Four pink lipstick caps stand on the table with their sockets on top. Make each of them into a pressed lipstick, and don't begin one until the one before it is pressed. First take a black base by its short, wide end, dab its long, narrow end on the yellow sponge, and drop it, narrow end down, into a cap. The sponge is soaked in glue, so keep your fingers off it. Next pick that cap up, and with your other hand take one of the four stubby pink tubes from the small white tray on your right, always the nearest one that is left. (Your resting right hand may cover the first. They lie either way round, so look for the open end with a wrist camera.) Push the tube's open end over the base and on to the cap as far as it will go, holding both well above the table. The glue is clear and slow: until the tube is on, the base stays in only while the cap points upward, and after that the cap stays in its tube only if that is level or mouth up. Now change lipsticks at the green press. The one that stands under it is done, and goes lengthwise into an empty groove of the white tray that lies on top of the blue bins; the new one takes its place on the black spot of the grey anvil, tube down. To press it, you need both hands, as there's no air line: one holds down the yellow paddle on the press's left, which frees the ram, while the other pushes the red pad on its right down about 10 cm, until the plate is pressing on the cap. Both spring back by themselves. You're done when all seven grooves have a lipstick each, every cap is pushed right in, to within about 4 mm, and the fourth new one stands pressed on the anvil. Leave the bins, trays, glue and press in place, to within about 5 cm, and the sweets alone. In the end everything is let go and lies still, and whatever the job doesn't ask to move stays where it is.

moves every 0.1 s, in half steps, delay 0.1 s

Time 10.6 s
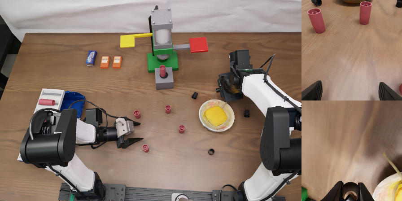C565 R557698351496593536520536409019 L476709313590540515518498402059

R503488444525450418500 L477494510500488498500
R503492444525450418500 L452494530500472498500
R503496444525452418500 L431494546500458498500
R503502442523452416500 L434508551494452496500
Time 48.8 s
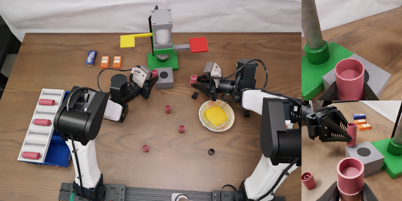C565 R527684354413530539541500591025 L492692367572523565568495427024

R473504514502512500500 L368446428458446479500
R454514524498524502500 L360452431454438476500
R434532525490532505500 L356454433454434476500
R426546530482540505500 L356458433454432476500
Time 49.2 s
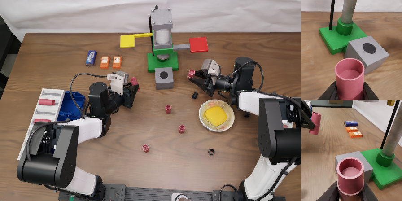C565 R523680359415525547546490588025 L471686354555539574583471452024

R431548538481548508500 L358460433456432477500
R442544549483554507500 L360460433458434477500
R448544556484556505500 L363452439460434479500
R467540565484554505500 L365434449464436481500
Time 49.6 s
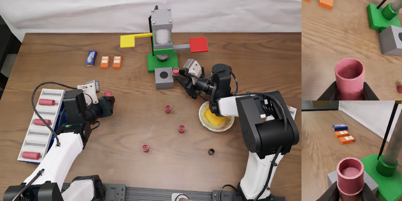C565 R509684365423524560560494580025 L447685340532562571589454500024

R482526576490550505500 L366426451466438483500
R498508568496540504500 L365434449465438485500
R504502552498530502500 L367442447465440487500
R504498528498520502500 L365460445461442489500
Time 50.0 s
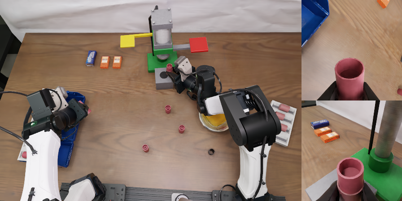C565 R505690374435527571574499567025 L425677329516580559575452546024

R499498514500512502500 L363478439457442489500
R494502504498508500500 L362496435453442490500
R492502503 L362508431451442490500
R492500503 L362524427449442492500
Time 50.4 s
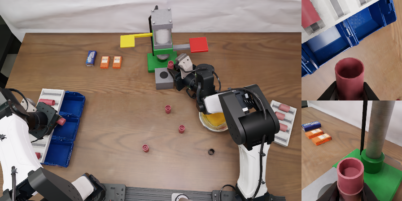C565 R507690376439527575577500563025 L403675318509593536549464580024

R490498501 L359534423447440492500
R492498501 L389542437455452492500
L418546448463464491500
L455528468478480496500
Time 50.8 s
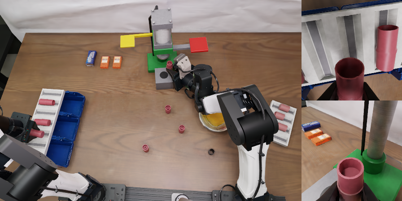C565 R505690376440527575578500562025 L383683308510599512521486597024

L476510482488490501500
L487496489496494504500
L489494493
L492494495
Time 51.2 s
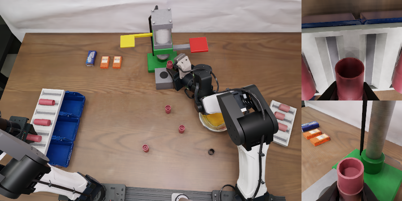C565 R506690376441527576579500562025 L380686306511599506516492598024

L492494495
L492494495
L494496496
L498496498
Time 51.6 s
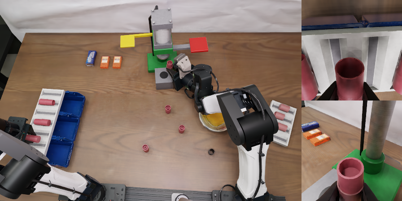C565 R506690376441527576579500562025 L379686305511599506515493599024

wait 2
L502502494500498498500
L503506486498496498500
L505512482498496496500
L508518479496496494500
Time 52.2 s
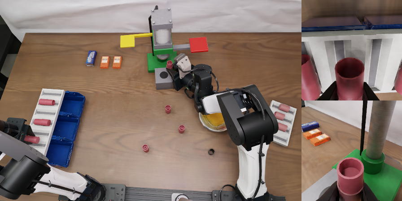C565 R506690376441527576579500562025 L378686304510599506513493599024

L511522483495498492500
L515526487495498490500
L517526489495500490500
L517526491495500490500
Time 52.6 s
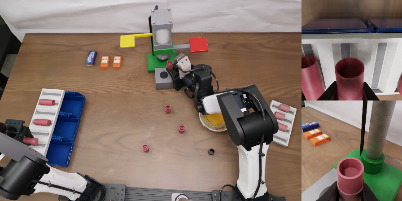C565 R506690376441527576579500562025 L377686303510599506511493599024

L517524491495500490500
L517524491495500490500
L517524491495500492500
L517524491495500490500
L513520493495500492500
L506512498
L504506500
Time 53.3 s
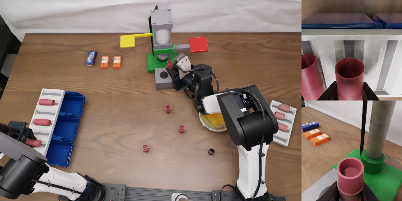C565 R506690376441527576579500562025 L379688302514599503511495599024

hold
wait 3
R490500495500496500500 L500506500500500498500
R479500490 L502514500498500494500
R469502486500492500500 L504518500496502494500
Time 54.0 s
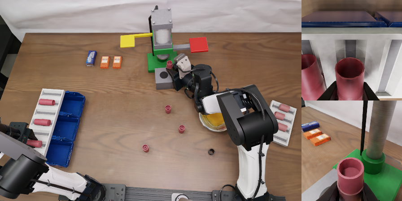C565 R505690376440527576579500562025 L380689301515599502511496599024

R465504485500492500500 L502518500496502494500
R479512490 L500510500
R491520493496498498500 L500508500
R502528496 L500508500
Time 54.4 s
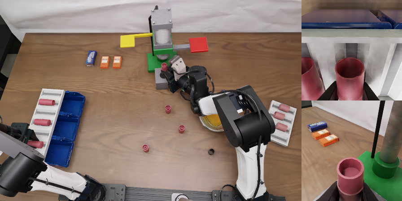C565 R500690374438527573576500565025 L380691301517599501511497599024

R502534498494500498500 L500508500
R504534498494500498500 L500508500500500496514
R502524498 L500508500500500496512
R502516498 L500508500498500498507
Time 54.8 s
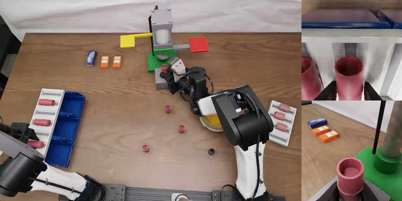C565 R500693374438529573576501565025 L380691301517598501510497599032

R502512500 L500508500
R502512498 L498492500502500504500
R502512500 L496476500505500510500
R502512500498500500534 L494444502514500521500
R502508500500500500534 L492410503521500532500
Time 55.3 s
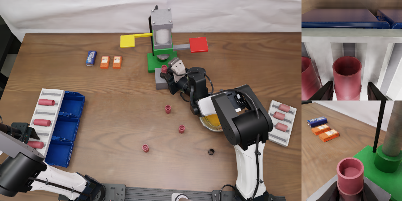C565 R500694373438530572576501565032 L380691301517599502510496599036

R502502500500500500518 L507390515527508540500
L524384528529516542500
R515498489 L560400553529532536500
R528498478 L588416575528546530500
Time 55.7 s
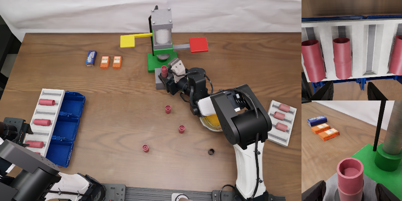C565 R500694373438530572576501565057 L382677304501599513516487598036

R542488454498502498500 L610426591528556528465
R557472439496504498500 L616430599528558526465
R557422441494510495500 L620430599528558524488
R550390448487516491500 L618430597528558522500
